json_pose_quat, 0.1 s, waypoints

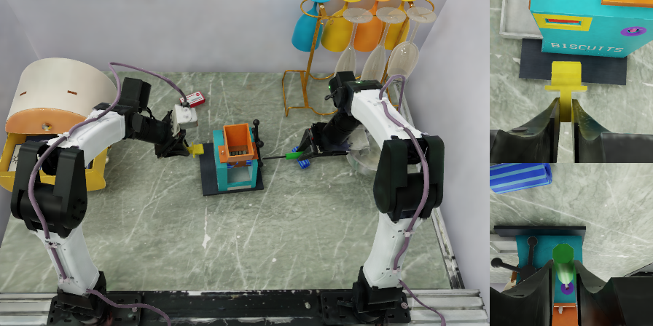R 363 -186 110, -1 28 -96, -99 -13 -3, 15. L 380 116 105, 14 -79 -60, -98 -18 1, 10. Camera -180 3 960, 52 -4 -85, -2 -100 3
{"right": {"position": [0.363, -0.186, 0.110], "rotation": [0.104, -0.746, 0.651, 0.096], "gripper": 0.015}, "left": {"position": [0.380, 0.116, 0.105], "rotation": [0.288, 0.689, -0.571, 0.341], "gripper": 0.010}}

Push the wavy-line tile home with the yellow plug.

{"right": {"rotation": [0.102, -0.743, 0.654, 0.096], "gripper": 0.000}, "left": {"position": [0.386, 0.098, 0.125], "rotation": [0.323, 0.649, -0.586, 0.361], "gripper": 0.000}}
